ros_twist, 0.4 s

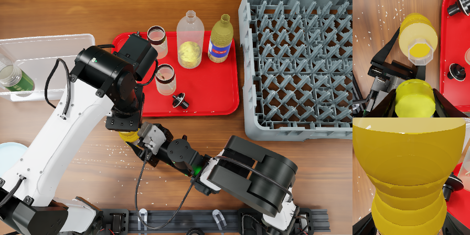R 232 131 79, 51 83 -24, 85 -52 1, 59. L 233 118 229, 0 -1 -100, 100 -8 0, 32. Camera 18 5 889, 31 1 -95, -1 -100 -2

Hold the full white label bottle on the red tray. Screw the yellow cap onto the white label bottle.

right_twist: {linear: {x: 0.000, y: 0.000, z: 0.000}, angular: {x: 0.00, y: 0.00, z: 0.00}}
right_gripper: {position: 0.018}
left_twist: {linear: {x: 0.012, y: 0.046, z: -0.030}, angular: {x: 0.02, y: 0.02, z: 0.20}}
left_gripper: {position: 0.000}
